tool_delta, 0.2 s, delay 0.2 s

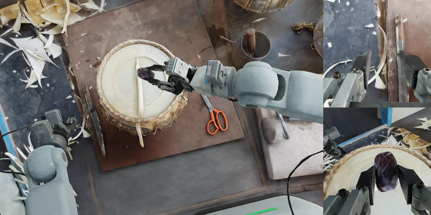R -42 652 201, -85 47 24, 25 -4 97, 30. L -355 889 109, -17 83 53, 95 0 30, 39. Camera 1081, 0 99 16, 100 0 0

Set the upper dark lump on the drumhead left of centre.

R490500585499499500470 L500500500500500500499
